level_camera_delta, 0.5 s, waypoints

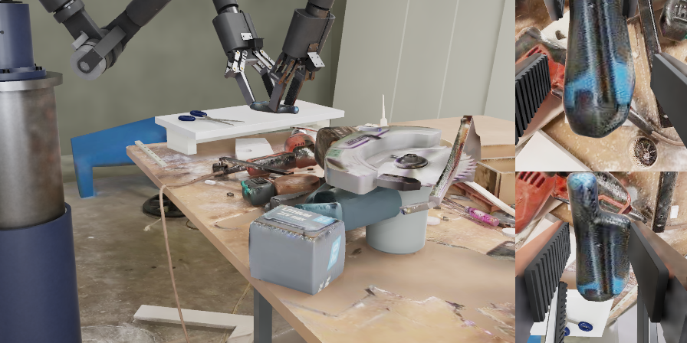R 50 181 1199, -30 91 30, -71 -1 -70, 36. L 11 180 1234, 35 84 -41, -74 -2 -67, 59. Camera 348, 0 26 96, 100 0 0

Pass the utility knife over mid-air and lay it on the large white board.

R500500500500500500464 L501501503501500500441
